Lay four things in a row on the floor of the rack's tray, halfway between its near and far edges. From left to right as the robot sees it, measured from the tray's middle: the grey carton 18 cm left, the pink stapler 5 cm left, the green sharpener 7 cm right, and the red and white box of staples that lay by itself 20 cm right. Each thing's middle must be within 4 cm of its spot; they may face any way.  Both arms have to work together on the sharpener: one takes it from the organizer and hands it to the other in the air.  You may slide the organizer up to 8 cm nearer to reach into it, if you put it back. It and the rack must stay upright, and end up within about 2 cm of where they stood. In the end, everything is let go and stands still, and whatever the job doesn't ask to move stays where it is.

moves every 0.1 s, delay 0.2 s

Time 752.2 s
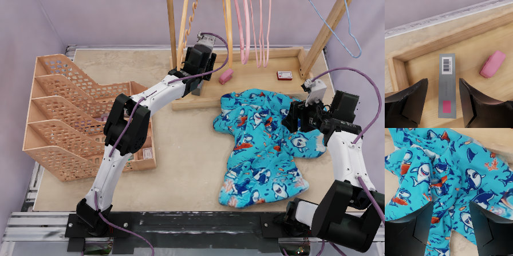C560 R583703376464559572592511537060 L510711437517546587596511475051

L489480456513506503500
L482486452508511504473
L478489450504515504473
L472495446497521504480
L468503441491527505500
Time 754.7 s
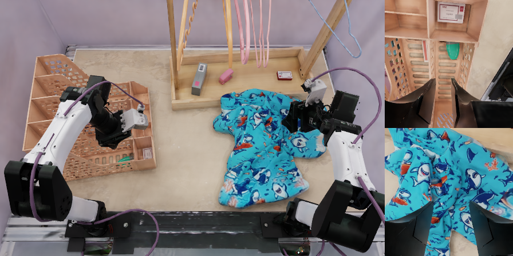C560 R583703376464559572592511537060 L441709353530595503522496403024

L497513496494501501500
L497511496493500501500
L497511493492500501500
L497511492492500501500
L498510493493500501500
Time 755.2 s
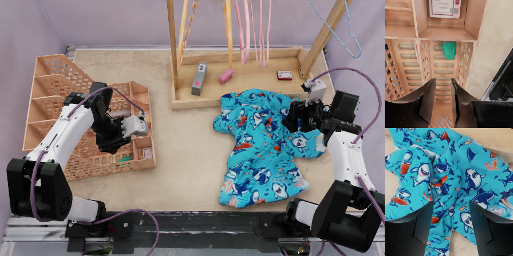C560 R583703376464559572592511537060 L440713351529596501521495402024

L498506494495500501500
L499503495
L499501496
L499500496
L499500497
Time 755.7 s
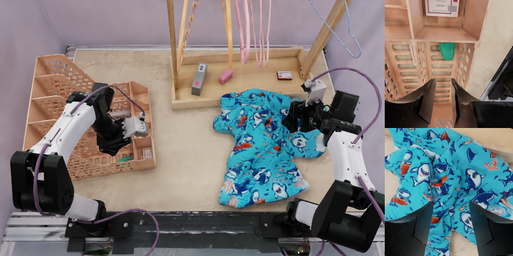C560 R583703376464559572592511537060 L440716351528596497521490403024

hold
hold
hold
hold
hold
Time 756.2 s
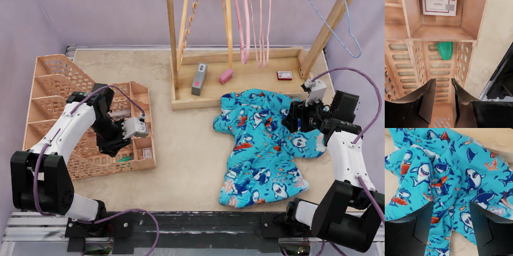C560 R583703376464559572592511537060 L440716350528596495521489403024

hold
L500506498498502500500
L500512496495504500500
L500520494495504500500
L501526494496503500500
L502530496
L503531501
L504529505503501499500
L504525507504501499500
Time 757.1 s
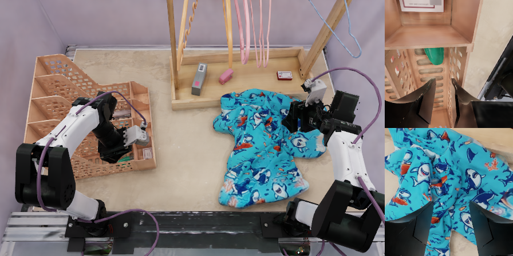C560 R583703376464559572592511537060 L439724345527595486518481403024

L506520506503501498500
L507518503503501498500
L510513503502500496500
L513508502501500494500
L512504501500499495500
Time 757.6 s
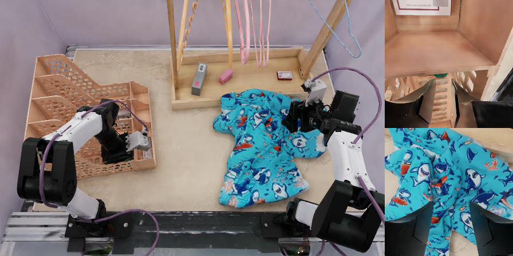C560 R583703376464559572592511537060 L439732346527596489517484403024

L512502500499499495500
L511501499499499495500
L510501499499499496500
L510501499499499496485
L510501499499499496485
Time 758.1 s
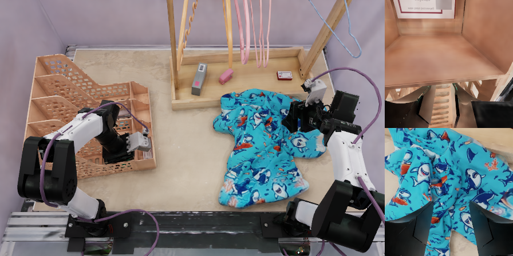C560 R583703376464559572592511537060 L439734347528596490517485403024

L509501499500500496487
L507500500500500497487
L504500499500500498487
L503500499
L503500499
